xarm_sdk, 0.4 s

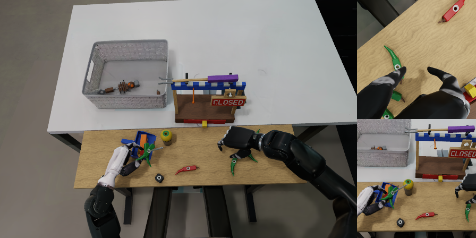R 401 -160 71, -13 23 -96, 63 77 9, 33, tips 2 88 168, 2 139 186, -10 96 122, -27 101 119, -48 106 117. L 413 134 95, 33 -81 -49, 93 17 33, 15, tips -4 107 163, -3 144 171, 7 109 114, 24 112 115, 42 111 114. Camera 146 -12 862, 45 2 -89, -4 -100 -4
right.set_servo_cartesian([401.2, -160.1, 70.8, 174.4, -14.2, 142.1])
right.set_gripper_position(300)
right.move_thumb(2.4, 87.9, 167.6)
right.move_index(1.7, 139.3, 185.8)
right.move_middle(-10.4, 95.9, 121.6)
right.move_ring(-27.3, 101.2, 119.4)
right.move_little(-47.9, 105.7, 117.2)
left.set_servo_cartesian([412.6, 133.9, 94.7, 146.0, 53.6, 72.1])
left.set_gripper_position(136)
left.move_thumb(-4.1, 106.6, 162.5)
left.move_index(-2.9, 143.6, 170.9)
left.move_middle(6.6, 109.4, 114.1)
left.move_ring(24.3, 112.2, 115.2)
left.move_little(42.3, 110.8, 113.8)

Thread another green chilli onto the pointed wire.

right.set_servo_cartesian([400.8, -190.6, 47.3, 178.4, -11.8, 139.9])
right.set_gripper_position(357)
right.move_index(1.7, 138.9, 185.8)
right.move_ring(-27.2, 101.2, 119.3)
left.set_servo_cartesian([413.0, 132.1, 96.0, 145.7, 53.5, 71.3])
left.set_gripper_position(0)
left.move_thumb(-4.2, 106.3, 162.7)
left.move_index(-2.9, 143.3, 170.8)
